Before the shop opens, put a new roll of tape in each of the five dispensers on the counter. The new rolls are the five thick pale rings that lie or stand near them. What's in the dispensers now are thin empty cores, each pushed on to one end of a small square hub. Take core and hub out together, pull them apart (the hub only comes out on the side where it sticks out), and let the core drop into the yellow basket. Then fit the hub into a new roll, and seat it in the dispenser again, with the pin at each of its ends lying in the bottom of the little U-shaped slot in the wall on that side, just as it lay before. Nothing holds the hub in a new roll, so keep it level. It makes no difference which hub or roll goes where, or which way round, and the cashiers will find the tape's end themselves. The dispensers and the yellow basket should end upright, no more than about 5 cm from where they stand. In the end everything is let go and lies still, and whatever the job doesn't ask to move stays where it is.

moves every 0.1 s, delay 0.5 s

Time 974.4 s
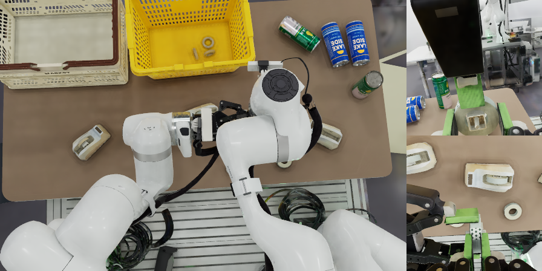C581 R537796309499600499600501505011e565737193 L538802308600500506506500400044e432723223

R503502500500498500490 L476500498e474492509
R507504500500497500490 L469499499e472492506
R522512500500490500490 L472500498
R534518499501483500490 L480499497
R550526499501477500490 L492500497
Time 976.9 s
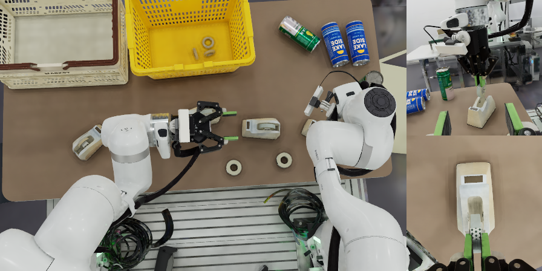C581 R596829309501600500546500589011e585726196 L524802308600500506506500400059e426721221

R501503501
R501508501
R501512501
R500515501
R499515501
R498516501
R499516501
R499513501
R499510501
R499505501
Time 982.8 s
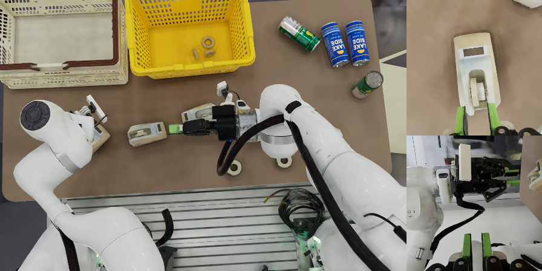C581 R478802305400500493500600500014e594717241 L409834302500600500570500429024e465751198

L499509501
L500505501
L500503501
L499501501500501500476
L499502501500501500476
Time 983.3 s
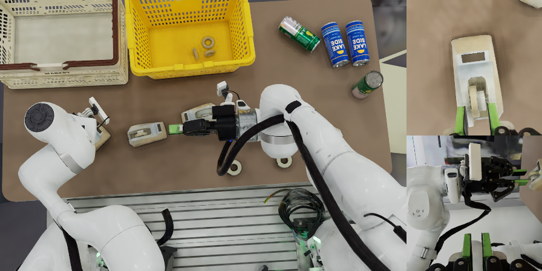C581 R478802305400500493500600500014e594717241 L409841302500600500570500429024e465750199

L499502501500500500478
L500501501500500500488
L500501501500500500493
L500501500500500500493
L500495500500500500493
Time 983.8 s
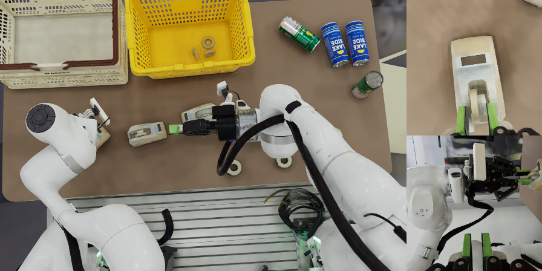C581 R478802305400500493500600500014e594717241 L409842302500600500569500428012e465750199

L500489500
L500471499
L500458499
L510446498499495500493
L519443498499491500493
L537441498499484501493
L550443498500477501493
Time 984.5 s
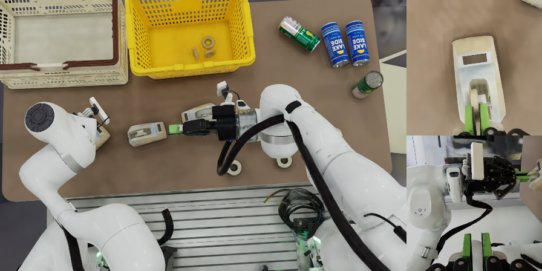C581 R478802305400500493500600500014e594717241 L409838303500600501570500428007e466751199

L562454498500473501493
L565463499500471500493e505512492
L564481500499470499493e505511495
R499500500 L564490501500471500493
R491500499 L552498500500477500493
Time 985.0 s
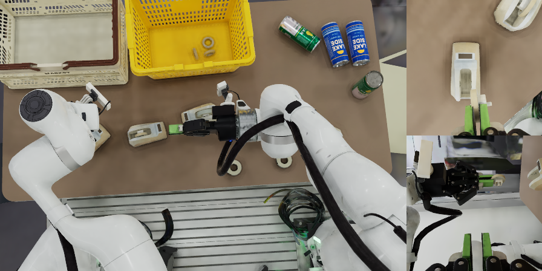C581 R478802305400500493500600500014e594717241 L423809304500600500585500447007e467755194

R483499499 L541498500500482501493
R483500500 L520498500500489499493
R489501502 L509497501500495500493
R497501502 L501498498
R498501501 L501498498e498498497
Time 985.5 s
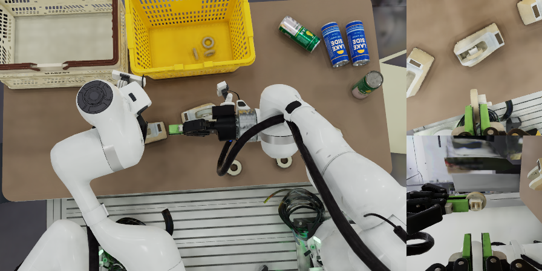C581 R477802305400500493500600500014e594717241 L456800304499600500600501495007e470762192

R498501501 L500498499e498497497
R498501501 L500498499
R498501501 L500498498
R498501501 L500498498
L500498499
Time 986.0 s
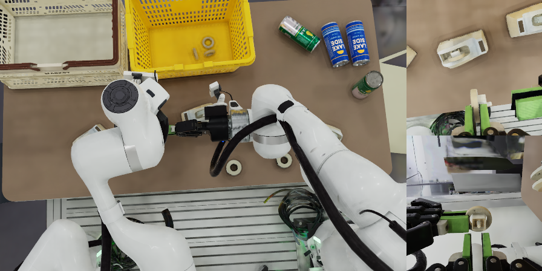C581 R473801304400500493500600500014e593718243 L462800304500600500600500506007e472765192

hold
hold
hold
hold
hold
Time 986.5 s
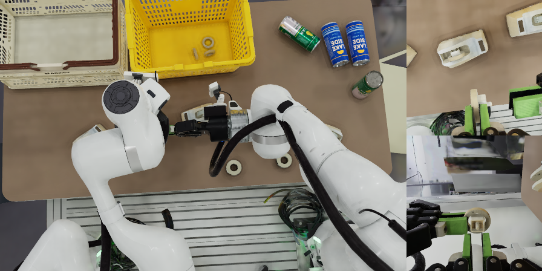C581 R472802305400500493500600500014e593718243 L462799304499600500600501506007e472765192

R498500501
R497500502
R493500501
R489500500
R487500499
R488501500
R492501500
R495500500
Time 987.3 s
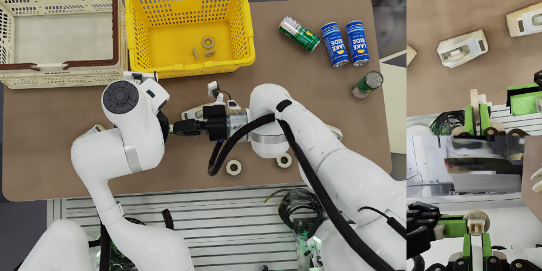C581 R471802305400499493499600500014e592718244 L462799304499600500600501506007e472764192

R497500499500500500486
R498500499500500500486
R499500499500500500489
hold
hold
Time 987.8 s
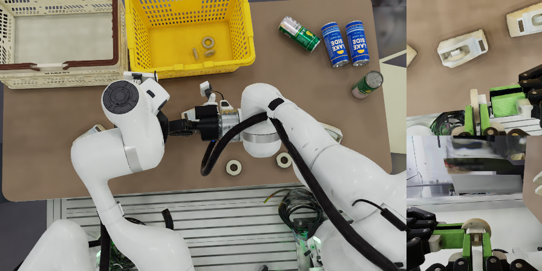C581 R466802305400499493499600500014e591719247 L462799304499600500600501506007e472764192

hold
R503500500
R506500500
R516500501
R525500501
R537500502 L499497504
R542500501 L500494507
R538499500 L503484524
